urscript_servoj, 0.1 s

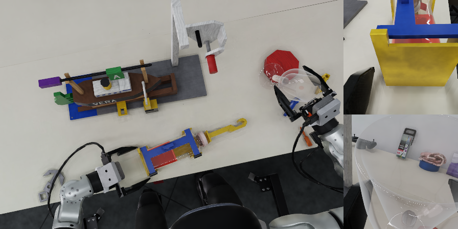R joints -10 -90 56 3 76 -65 8, 296 -260 178, 91 40 8, 38 -91 17, 68. L joints 1 54 -16 1 -29 -18 -60, 188 113 40, 19 -92 -35, -98 -20 0, 78. Camera 142 39 844, 19 -4 -98, -19 -98 0
servoj([-0.1673, -1.5679, 0.9741, 0.0470, 1.3235, -1.1329, 0.1467]) # right
rq_move(42) # right
servoj([0.0204, 0.9407, -0.2835, 0.0193, -0.5086, -0.3228, -1.0451]) # left
rq_move(12) # left

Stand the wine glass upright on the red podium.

servoj([-0.2643, -1.6270, 0.9612, 0.0725, 1.5049, -0.8758, 0.2555]) # right
rq_move(104) # right
rq_move(10) # left
